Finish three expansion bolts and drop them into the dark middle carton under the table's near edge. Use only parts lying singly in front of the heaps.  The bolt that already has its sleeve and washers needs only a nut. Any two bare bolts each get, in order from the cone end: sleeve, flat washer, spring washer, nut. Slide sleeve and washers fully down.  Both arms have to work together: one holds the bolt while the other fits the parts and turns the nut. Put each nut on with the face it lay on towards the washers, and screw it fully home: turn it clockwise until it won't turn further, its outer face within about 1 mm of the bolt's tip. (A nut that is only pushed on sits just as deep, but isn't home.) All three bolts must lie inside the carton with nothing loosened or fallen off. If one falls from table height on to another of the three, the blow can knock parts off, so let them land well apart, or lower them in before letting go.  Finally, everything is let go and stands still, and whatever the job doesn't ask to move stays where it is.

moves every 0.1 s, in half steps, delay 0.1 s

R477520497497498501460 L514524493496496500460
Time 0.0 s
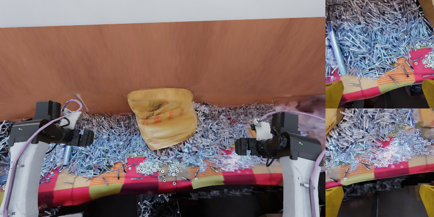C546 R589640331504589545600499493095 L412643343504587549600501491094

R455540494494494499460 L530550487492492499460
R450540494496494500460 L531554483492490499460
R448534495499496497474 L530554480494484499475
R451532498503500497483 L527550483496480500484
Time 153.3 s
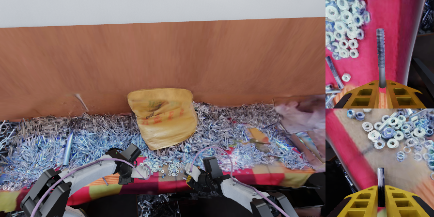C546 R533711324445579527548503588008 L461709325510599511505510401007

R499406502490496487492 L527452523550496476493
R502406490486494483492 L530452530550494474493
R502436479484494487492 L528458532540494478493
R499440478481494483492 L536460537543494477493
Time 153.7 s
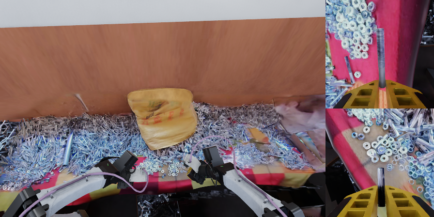C546 R532696328449582525547503588008 L464704324520593530506529405007

R494440478477494482492 L545462541546494474493
R476428494476494479492 L554462541554494471493
R467430506476494479492 L560454548558492466493
R459448504473496477492 L564446554561492463493
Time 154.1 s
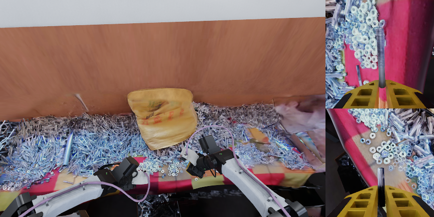C546 R529685329455588516544506590008 L469703326527585545508544411007

R455456504469498476492 L566438559563490460493
R452464501469500476492 L567434557563490460493
R452468499471500477492 L567432557563490460493
R474482489479502482492 L551438548549490467493
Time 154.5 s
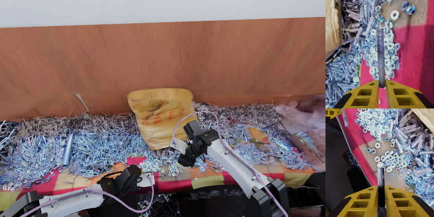C546 R519677334464593503540512591008 L477702330536568563515563424007

R479490482479504482492 L549434547550490465493
R483496480480504481492 L548430545550492465493
R478494486483502484492 L543438536546494470493
R481498488486502487492 L538438534543494471493
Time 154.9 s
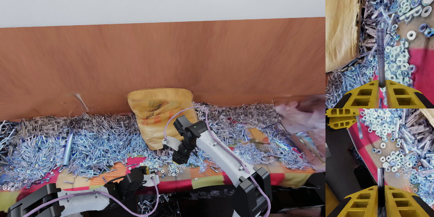C546 R514676334472596495540517590008 L483700334541553575522574436007

R492500483489502489492 L536432533541494470493
R494498484491502492492 L533436529539496471493
R490498487492502492492 L528440525535496474493
R489498491493502495492 L524442521530496476493
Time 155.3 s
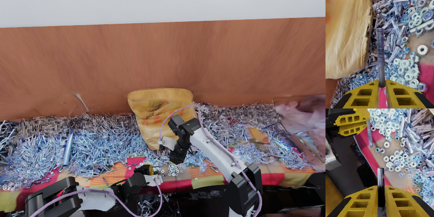C546 R512676333477597489540520589008 L487698337543539581528580446007

R489500491493502495492 L523442518530496476493
R489500491493502495492 L521444518529496478493
R491498492495502496492 L518450514526496481493
R492498492 L512454512520496483493
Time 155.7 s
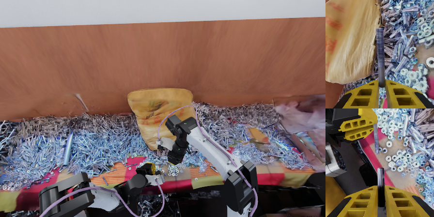C546 R511677333479597486541521589008 L491696338545529584532583454007

R496496494 L509454510518496484493
R495496496 L505458509513496486493
R495496496 L503464508512496488493
R495496496 L501468507509498489493
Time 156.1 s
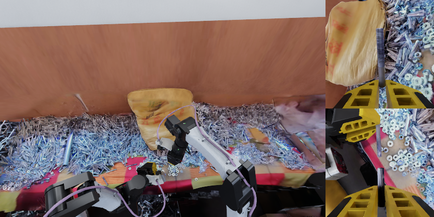C546 R510677333480597486541522589008 L491694339545525586535583457007

R497496497 L504468506509498489493
R496496498 L502474505508498492493
L500482504505498493493
L501488503
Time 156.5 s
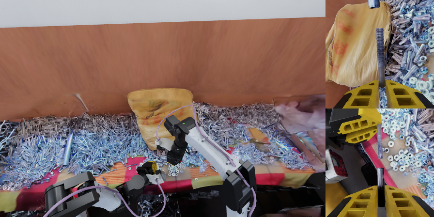C546 R510676332480597486542522588008 L492692339546521587538583460007

L501492503
L502496501
hold
hold
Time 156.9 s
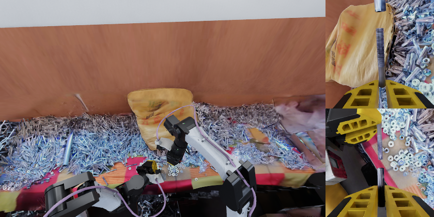C546 R510676332480597486542522588008 L492691340546519587539583461007

R495504502
R489506504
R489506506
R488506508
R488504508
R488504508
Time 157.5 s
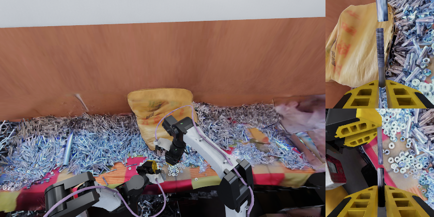C546 R508677333480597485542522588008 L492691340546519587539583461007

R486504507
R491504507
R492502508
R493500506
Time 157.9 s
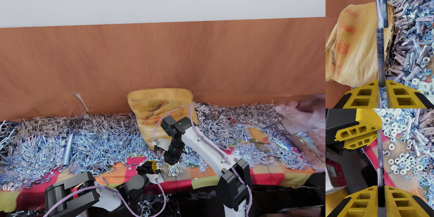C546 R507678333481597484542522588008 L492691340545519587539583461007

R493500506
R493500506
R493500506
R494500504
R495500502
R495500502
R497498503
R495500502
R497498503
R497500503
R497500503
R497500503
R497500503
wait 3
R494496504
R492492508
R493492506
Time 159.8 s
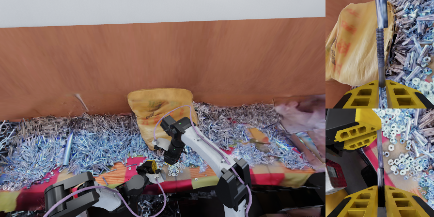C546 R507678333481597485542522588008 L491691340544519588540583462007

R495496502 L503498499
R503500497 L501504498
R511502494 L496510498
R511502494 L494512498499500506493
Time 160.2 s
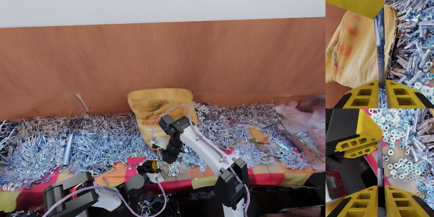C546 R505677334479597486541521589008 L492689340546517587541583462007

R512502492 L494512498499500506493
R511502494 L494512498499500506493
R512502492 L494512498498500506493
R513502495 L494512498
R511502494 L494512498
R511500494 L494512499
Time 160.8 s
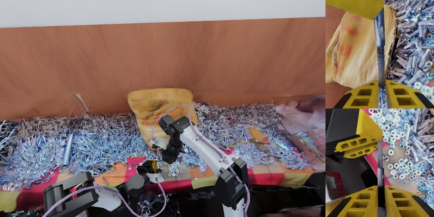C546 R505678334479597486541522589008 L492689340546518587541583462008

R511498494 L494510499
R511498496 L496508500
R509496495 L496504500
R506494496 L497502503
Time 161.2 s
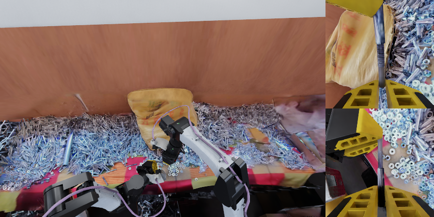C546 R505679334480597485541523588008 L492690339546519587539583461007

R505494498
R504492500
R504492500
R503492499
R502494501
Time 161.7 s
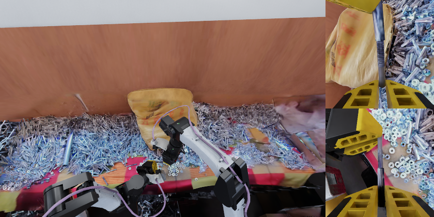C546 R505679334480597485541522588008 L492690339546519587539583461007

R500496500
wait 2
R492502503
R488506503
R485508504
R487508505
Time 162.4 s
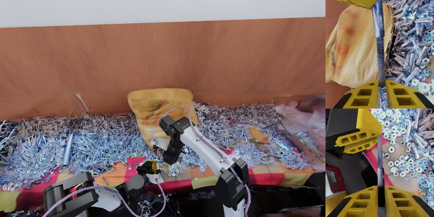C546 R506678333481597485542522588008 L492690339546519587539583461008

R489508506
R489508506
R489508506
R489508506
R489508506
R489508506
R489508504
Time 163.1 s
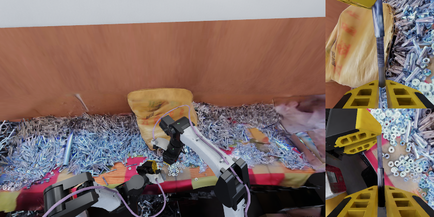C546 R506678334481597485542522588008 L492690340545519587539583461008

R492506503
R495504502
R497502501 L503498499
L503496499
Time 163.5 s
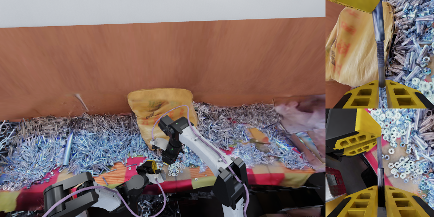C546 R505679334481597485542522588008 L491691340545520587539583461008

L503498499
R497500501500500500517
R497500501500500500517
R497500501500500500514
R505504493
R508506491 L499496502
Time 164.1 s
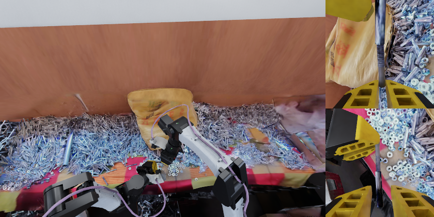C546 R504678335479597487542520589024 L492691339546520586538583460007

R508504491 L499496502
R507504490 L499496502
R506504492 L499496502
R509492495
R510482498
R527476498497510497500 L499498502500498496493
R544474499500520496500 L499498502496496489493
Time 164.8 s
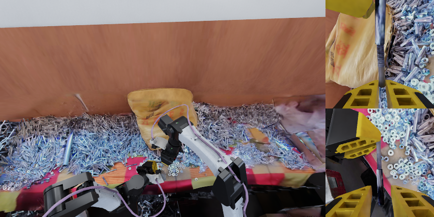C546 R504678335480597486542521588024 L492691339546520586538583460008

R570478495499534491500 L499498502492494479493
R595474493501546487500 L499498502487492470493
R597488492504550486500 L499498502483492464493
R590510493508552486500 L499500502481492464493
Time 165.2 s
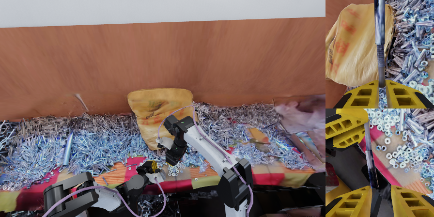C546 R513678333483597484556523580024 L492690339546519587546578458007

R564520497509540489500 L499500502485494470493
R557532505511540489500 L500500500485494470493
R554536510514542488500 L500500500485494470493
R552530511515538491500 L500500500487494475493
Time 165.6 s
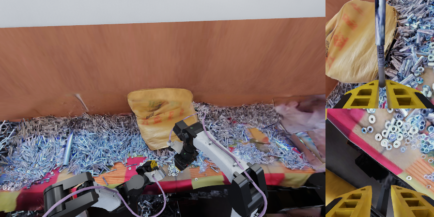C546 R523684330487598484573520566024 L492690339546519587558568454007

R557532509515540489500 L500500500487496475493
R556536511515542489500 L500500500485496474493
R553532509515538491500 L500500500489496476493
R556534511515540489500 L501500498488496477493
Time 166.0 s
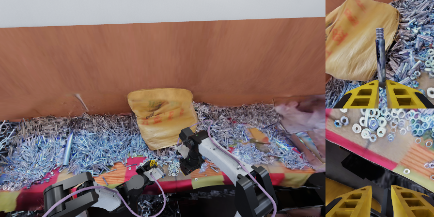C546 R531693327491599485585515551024 L492690340546519587566558452008

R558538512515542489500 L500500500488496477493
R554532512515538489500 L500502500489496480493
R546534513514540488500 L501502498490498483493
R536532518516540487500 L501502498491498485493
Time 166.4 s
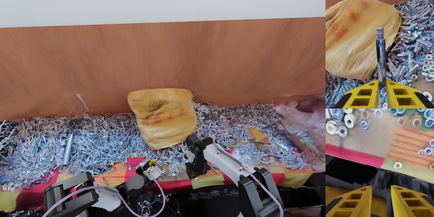C546 R539701325494599486594510534024 L492690340546519587572549451008

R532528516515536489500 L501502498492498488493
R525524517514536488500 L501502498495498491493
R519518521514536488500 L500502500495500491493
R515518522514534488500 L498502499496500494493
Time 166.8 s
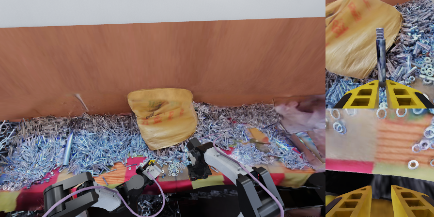C546 R542707325497599488598506518024 L492690340546519587575544450008

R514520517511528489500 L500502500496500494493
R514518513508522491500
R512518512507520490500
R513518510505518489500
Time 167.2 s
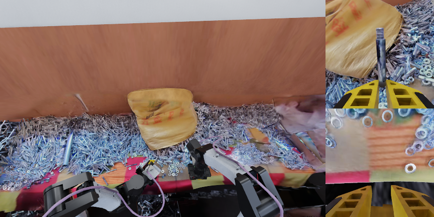C546 R543710326498600491600503505024 L492690340546519587576541450008

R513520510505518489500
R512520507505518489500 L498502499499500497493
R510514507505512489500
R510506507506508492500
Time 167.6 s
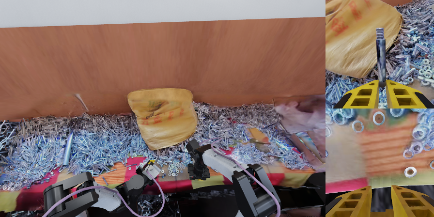C546 R544712327499600490600500496024 L492690339546519586577540450008

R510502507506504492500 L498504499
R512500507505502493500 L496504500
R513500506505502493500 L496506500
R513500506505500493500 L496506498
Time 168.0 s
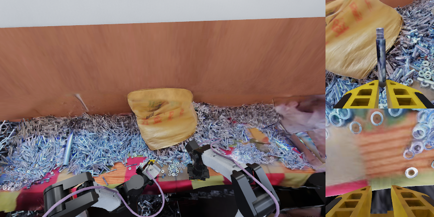C546 R544713327500600490600500494024 L492690340547518587577539450008

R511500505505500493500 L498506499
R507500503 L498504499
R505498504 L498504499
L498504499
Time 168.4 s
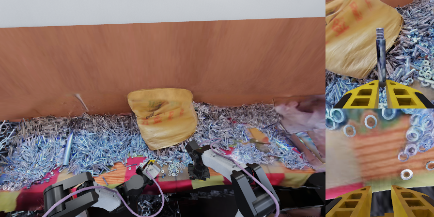C546 R545713328503600492600497494024 L492690339547519587577539450008

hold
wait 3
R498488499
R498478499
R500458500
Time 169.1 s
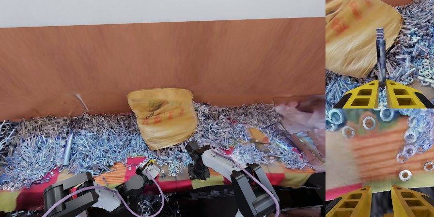C546 R545713328503600492600496494024 L492690339547519586577539450008

R504440502501502503500
R519442512501508503500
R534454517499514502500
R535474510496512500500
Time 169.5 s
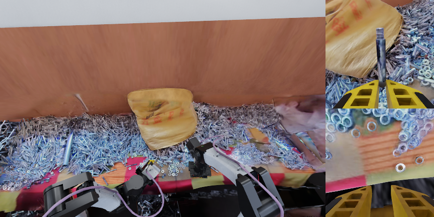C546 R546707329502600495600497492024 L492690339547519586577539450008

R528496506496514500500
R518508503496512500500
R515516504497512501500
R515520506497512501500
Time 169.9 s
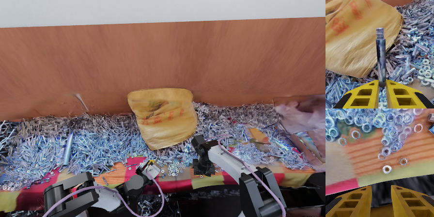C546 R550705330502600494599497486024 L492690339547519586577539450008

R512522503497510501500
R507524503496510500500
R504526500496510500500
R504530500496510500500
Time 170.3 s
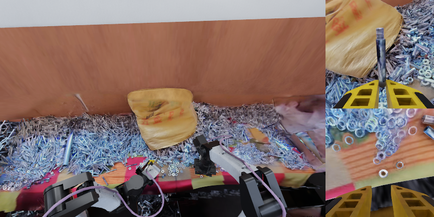C546 R552707331502600494598497482024 L492690339547519586577539450008

R503530499496510500500
R502524501496508500500
R502518501497506501500
R503514499
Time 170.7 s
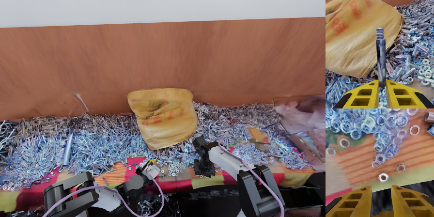C546 R552710331502600494598497479024 L492690339547519586577539450008

R503512499
R503510499
R503508499
R503508499
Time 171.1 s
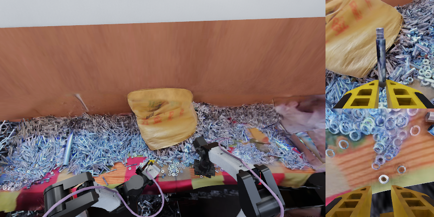C546 R552710331502600494597497478024 L492690339547519586577539450008

R501508498
R499504497
hold
hold
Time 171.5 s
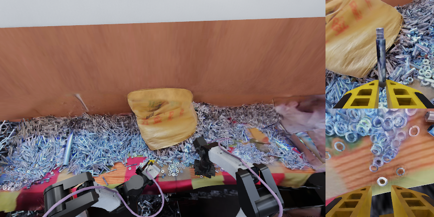C546 R553711331502600493597496477024 L492690339547519586577539450008

hold
R500506500
R502512501
R504518502
R503516503
R500512504
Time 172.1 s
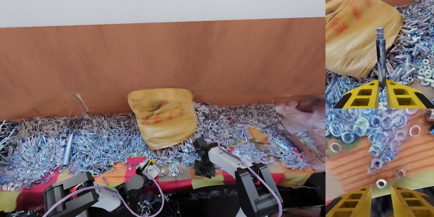C546 R553713331502600492597496476024 L492690339547519586577539450008

R498508504
R499506502
R500508500
R499506502
